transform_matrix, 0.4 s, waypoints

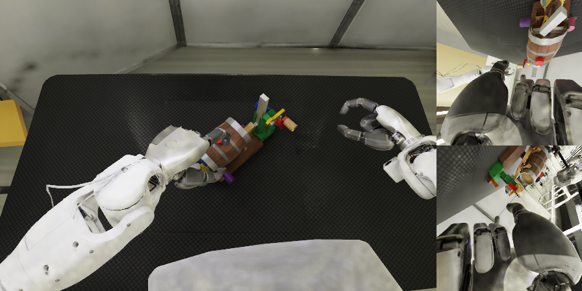R 547 -248 146, 28 83 -49, -95 32 -2, 33, tips -42 -76 199, -38 -114 199, -18 -77 99, 1 -78 93, 19 -85 82. L 422 51 204, 20 -53 -83, 94 -13 31, 47, tips -52 71 199, -50 126 200, -21 74 101, -1 77 95, 18 83 84. Camera 176 52 786, 42 0 -91, 1 -100 0
right matrix: -0.140 -0.949 0.283 0.547 -0.469 0.315 0.825 -0.248 -0.872 -0.017 -0.489 0.146; gripper: 0.033; thumb: -0.042 -0.076 0.199; index: -0.038 -0.114 0.199; middle: -0.018 -0.077 0.099; ring: 0.001 -0.078 0.093; little: 0.019 -0.085 0.082
left matrix: 0.273 0.941 0.198 0.422 0.839 -0.132 -0.529 0.051 -0.471 0.311 -0.825 0.204; gripper: 0.047; thumb: -0.052 0.071 0.199; index: -0.050 0.126 0.200; middle: -0.021 0.074 0.101; ring: -0.001 0.077 0.095; little: 0.018 0.083 0.084

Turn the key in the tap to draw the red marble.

right matrix: -0.139 -0.949 0.282 0.547 -0.470 0.314 0.825 -0.248 -0.872 -0.018 -0.490 0.146; gripper: 0.035; thumb: -0.042 -0.077 0.199
left matrix: -0.040 0.978 0.202 0.419 0.904 0.122 -0.411 0.133 -0.426 0.166 -0.889 0.163; gripper: 0.050
